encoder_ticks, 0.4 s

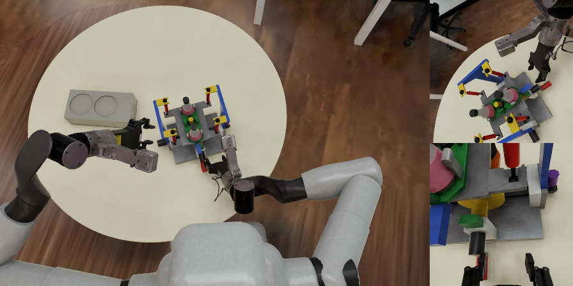R joints 67 37 -107 -123 105 -14 -67, 383 -26 76, 67 24 -70, 13 -97 -21, 52. L joints -95 74 73 -117 -27 20 -69, 396 154 354, 35 -54 -77, -80 26 -55, 36. Camera 63 -4 1176, 33 -2 -94, -11 -99 -2
2809,2469,834,649,3242,1889,1282,52,962,2889,2873,715,1739,2275,1267,36

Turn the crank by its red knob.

2772,2427,842,621,3255,1873,1251,52,962,2889,2873,715,1739,2275,1267,37
